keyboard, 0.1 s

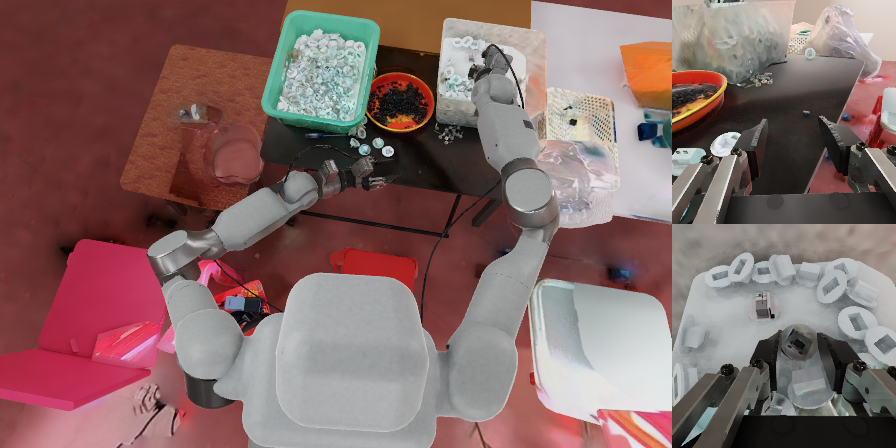R 453 1031 873, 21 63 75, 96 0 -27, 34. L 184 1094 572, 89 27 36, 37 0 -93, 46. Camera 1139, 1 94 34, 100 -1 0

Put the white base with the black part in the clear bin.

R> x34
